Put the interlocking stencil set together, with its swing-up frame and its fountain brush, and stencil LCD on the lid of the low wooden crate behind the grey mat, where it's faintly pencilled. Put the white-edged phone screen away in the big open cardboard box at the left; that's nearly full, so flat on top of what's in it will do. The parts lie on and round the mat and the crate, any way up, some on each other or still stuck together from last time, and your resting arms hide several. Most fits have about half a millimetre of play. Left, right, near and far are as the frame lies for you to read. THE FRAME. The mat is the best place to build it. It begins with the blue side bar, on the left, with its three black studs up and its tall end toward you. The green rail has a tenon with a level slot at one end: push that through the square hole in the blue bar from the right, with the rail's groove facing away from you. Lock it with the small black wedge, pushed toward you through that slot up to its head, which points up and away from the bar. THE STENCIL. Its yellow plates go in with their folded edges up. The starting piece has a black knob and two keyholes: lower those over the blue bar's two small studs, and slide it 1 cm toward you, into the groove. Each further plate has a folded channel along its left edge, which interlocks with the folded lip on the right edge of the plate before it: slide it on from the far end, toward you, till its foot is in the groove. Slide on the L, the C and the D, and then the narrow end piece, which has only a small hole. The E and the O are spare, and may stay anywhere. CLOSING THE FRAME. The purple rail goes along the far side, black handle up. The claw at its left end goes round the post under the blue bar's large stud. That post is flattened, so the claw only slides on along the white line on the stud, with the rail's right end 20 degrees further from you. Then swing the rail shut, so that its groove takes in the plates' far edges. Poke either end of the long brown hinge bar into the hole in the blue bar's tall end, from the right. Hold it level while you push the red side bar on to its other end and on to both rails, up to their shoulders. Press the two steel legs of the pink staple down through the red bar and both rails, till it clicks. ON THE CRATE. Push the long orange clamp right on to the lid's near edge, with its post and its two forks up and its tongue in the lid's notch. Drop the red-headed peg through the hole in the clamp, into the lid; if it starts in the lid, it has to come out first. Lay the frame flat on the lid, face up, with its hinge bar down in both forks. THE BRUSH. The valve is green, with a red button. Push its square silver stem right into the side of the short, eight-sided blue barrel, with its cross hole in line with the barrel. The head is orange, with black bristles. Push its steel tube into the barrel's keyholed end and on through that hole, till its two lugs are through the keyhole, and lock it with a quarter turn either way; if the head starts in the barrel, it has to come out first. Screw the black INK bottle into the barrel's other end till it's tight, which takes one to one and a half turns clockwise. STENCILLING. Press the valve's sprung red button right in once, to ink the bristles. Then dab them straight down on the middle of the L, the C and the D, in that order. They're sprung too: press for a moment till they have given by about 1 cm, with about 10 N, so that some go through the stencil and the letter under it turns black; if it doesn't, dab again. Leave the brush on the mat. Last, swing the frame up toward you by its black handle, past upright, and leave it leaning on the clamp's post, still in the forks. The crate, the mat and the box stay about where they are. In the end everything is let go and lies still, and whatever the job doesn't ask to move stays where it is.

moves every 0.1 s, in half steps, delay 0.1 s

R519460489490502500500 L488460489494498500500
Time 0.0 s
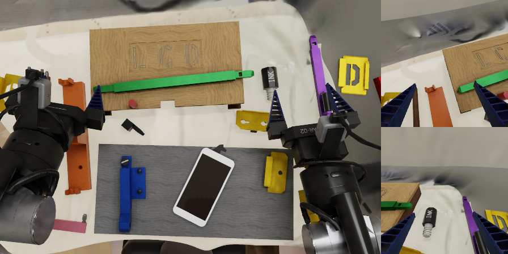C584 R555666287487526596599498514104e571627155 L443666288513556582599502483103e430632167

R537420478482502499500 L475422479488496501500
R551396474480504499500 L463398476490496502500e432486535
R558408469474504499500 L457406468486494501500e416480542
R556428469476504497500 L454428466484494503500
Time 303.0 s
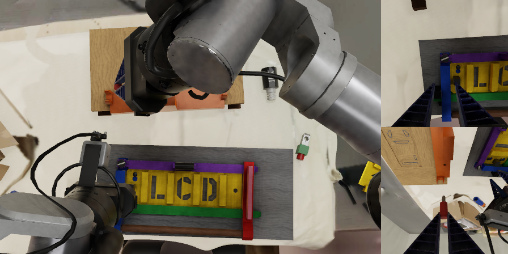C584 R469643279454589498505501400014e557579241 L463678237506597526600496494038e401581227

R498564496
R498560498
R500556496498500502490
R500544498
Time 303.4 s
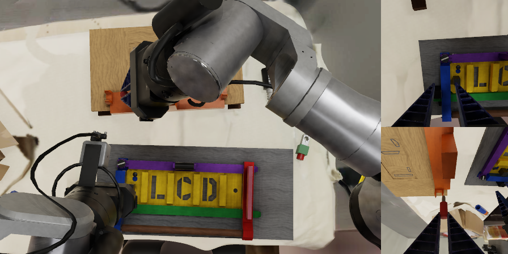C584 R469657279454589498505500400014e555586239 L463678237506597526600496494038e401581227

R500524498
R498518498
R500522498
R500524496
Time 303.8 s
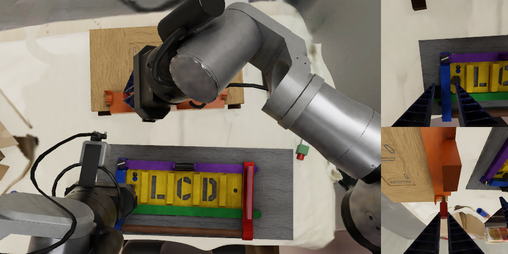C584 R469661279453588498505500400014e554588238 L463678237506597526600496494038e401581227

R500520498
R498518498
R498518498
R498516498
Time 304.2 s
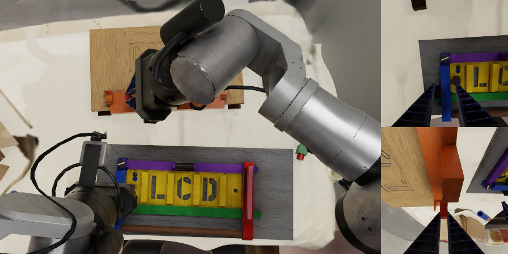C584 R469665279453588498505500400014e553590237 L463678237506597526600496494038e401581227

R500516498
R500510496
R498504496
hold
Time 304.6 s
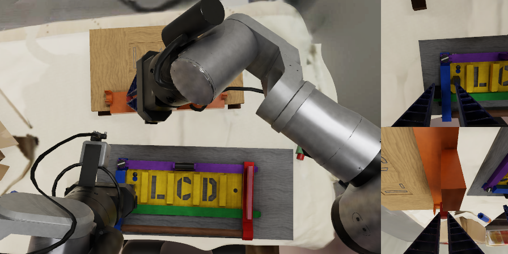C584 R470667279454589498505500400014e553591237 L463678237506597526600496494038e401581227

hold
R496506496
R494510494502498500490
R496514494
R498516496
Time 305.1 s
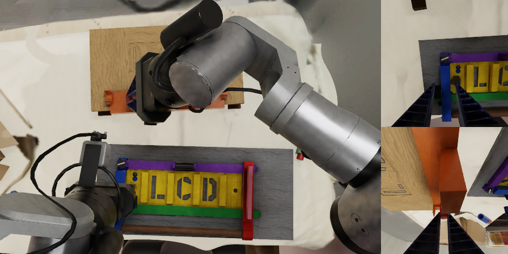C584 R469668278454589498505501400014e552591237 L463678237506597526600496494038e401581227

R500516498
R500500500
R500500500
hold
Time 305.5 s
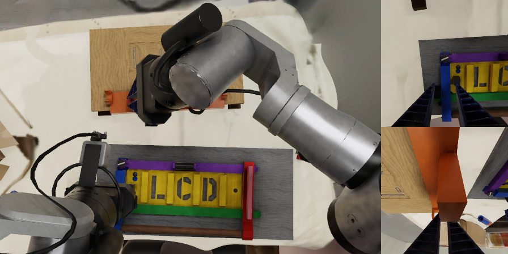C584 R469670278454589498505501400014e552592236 L463678237506597526600496494038e401581227

hold
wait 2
R500506500
R498510500498500500490
R498512500
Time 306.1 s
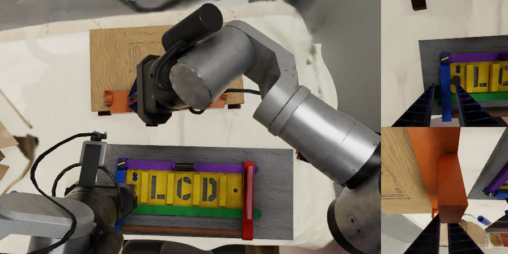C584 R470671278454589498506500400014e552593236 L463678237506597526600496494038e401581227

R500512500
R498506500
hold
hold
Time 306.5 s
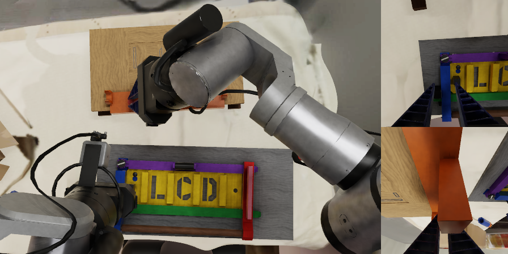C584 R470673278454589497505500400014e550593236 L463678237506597526600496494038e401581227

hold
R498500500500500502514
R498500500500500502512
R500500500500500500509
hold
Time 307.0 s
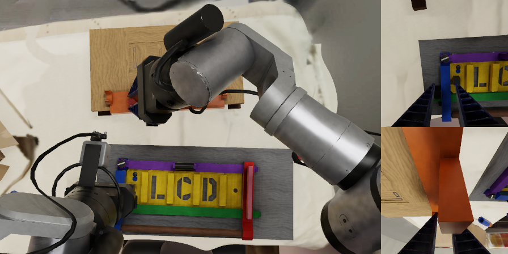C584 R469673278453588497506500400024e551593236 L463678237506597526600496494038e401581227

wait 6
R514474501
R528448499
R524452503
R523458487506490498514
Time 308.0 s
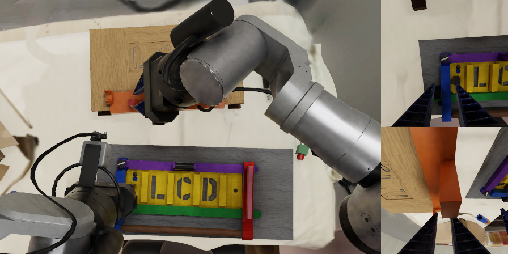C584 R473667279454589497505500400024e556591237 L463678237506597526600496494038e401581227

R533454472510482494514
R537456474512482493507
R534458468512480493500
R538456464512476493500
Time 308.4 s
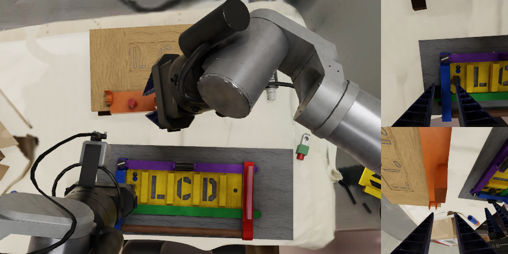C584 R480658274458591499516506401038e566586237 L463678237506597526600496494038e401581227

R533462470510480494500
R534464468512478493500
R540460464512474491500
R531466471510480492500
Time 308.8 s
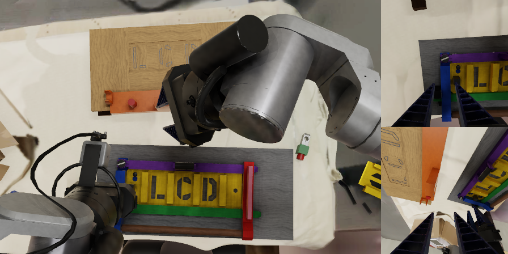C584 R488651267464593500532513406038e574580237 L463678237506597526600496494038e401581227

R531470469510480492500
R542468460512472491500
R529478471510480492500
R527482471508480492500
